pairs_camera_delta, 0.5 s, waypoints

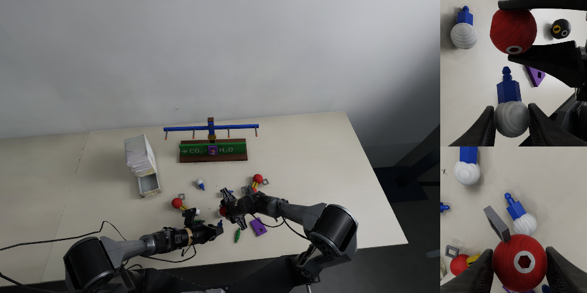R 22 253 919, -41 35 84, 47 87 -14, 45. L -11 314 871, 72 10 69, 67 -34 -66, 29. Camera 983, -3 -56 -83

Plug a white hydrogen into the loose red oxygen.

R: position x=+0 y=+0 z=+0 rotation rx=-0.1 ry=+0.0 rz=+0.1 grip=-45 | L: position x=+3 y=-11 z=-1 rotation rx=-0.4 ry=+2.1 rz=-2.6 grip=-29
